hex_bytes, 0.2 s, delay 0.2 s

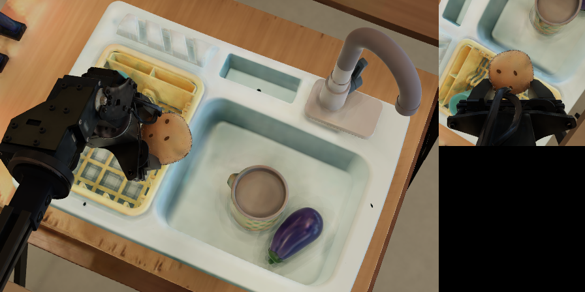R -79 612 217, 20 97 12, 12 10 -99, 43. Camera 741, 0 95 32, 100 0 0

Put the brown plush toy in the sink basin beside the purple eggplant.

9C77868357DD7B1D143CA
